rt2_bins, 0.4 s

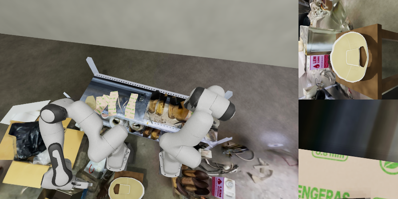R 411 -444 356, 2 -2 -100, -99 -13 -1, 0. L -245 371 386, -5 -77 -64, 3 64 -77, 59. Camera -127 -27 1527, 46 3 -89, 9 -100 2

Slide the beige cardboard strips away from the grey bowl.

0 123 111 128 128 127 128 255 128 128 128 128 128 128 58
